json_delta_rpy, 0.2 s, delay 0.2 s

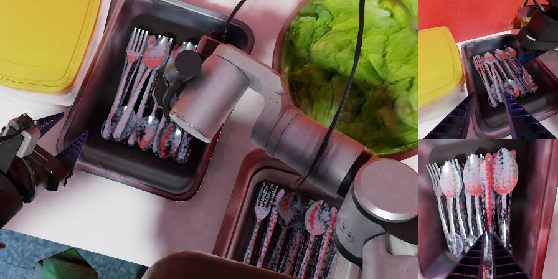R 402 121 73, 20 25 -95, -8 -96 -27, 13. L 306 272 164, 83 -34 -45, -38 -93 0, 48. Camera 139 2 1130, 20 5 -98, 25 -97 0

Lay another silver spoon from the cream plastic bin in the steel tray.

{"right": {"position": {"x": -0.6, "y": -0.1, "z": 1.8}, "rotation": {"roll": 0.1, "pitch": -0.2, "yaw": -0.1}, "grip": 0.25}, "left": {"grip": 0.48}}
